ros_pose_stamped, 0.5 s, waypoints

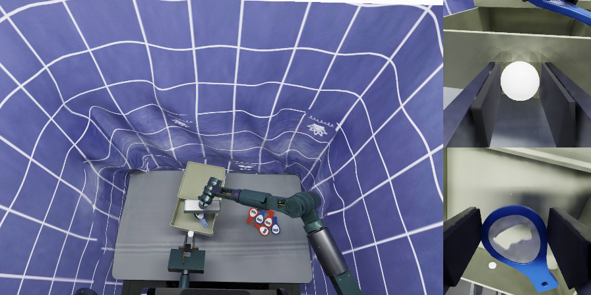R 400 90 226, 12 15 -98, 6 -99 -15, 48. L 293 128 179, 97 -3 -25, -3 -100 0, 27. Camera 74 -3 1414, 49 0 -87, 2 -100 1
right_pose: {position: {x: 0.3996, y: 0.0897, z: 0.2259}, orientation: {x: -0.995, y: -0.026, z: -0.060, w: 0.076}}
right_gripper: {position: 0.0480}
left_pose: {position: {x: 0.2932, y: 0.1282, z: 0.1793}, orientation: {x: 0.789, y: -0.012, z: 0.614, w: 0.008}}
left_gripper: {position: 0.0270}

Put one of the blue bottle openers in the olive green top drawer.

right_pose: {position: {x: 0.3980, y: 0.0872, z: 0.1738}, orientation: {x: -0.995, y: -0.024, z: -0.057, w: 0.077}}
right_gripper: {position: 0.0050}
left_pose: {position: {x: 0.2934, y: 0.1285, z: 0.1793}, orientation: {x: 0.789, y: -0.017, z: 0.614, w: 0.013}}
left_gripper: {position: 0.0000}
